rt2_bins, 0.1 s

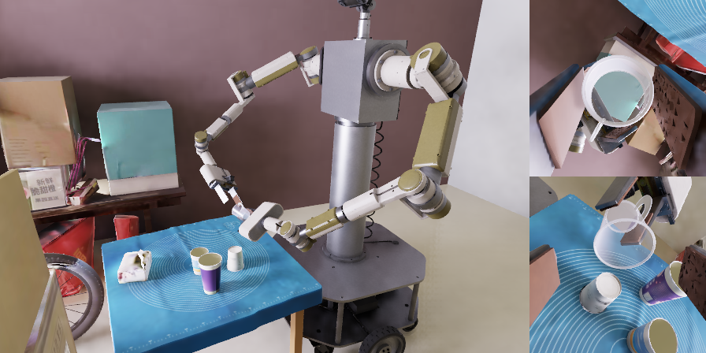R 488 -55 231, -21 85 -48, 76 45 47, 75. L 462 29 205, 15 -95 -26, 82 27 -51, 40. Camera 787 1149 783, -32 -88 -34, -94 34 0

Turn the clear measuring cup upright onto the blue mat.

0 126 137 124 128 128 128 35 128 128 128 128 128 128 255
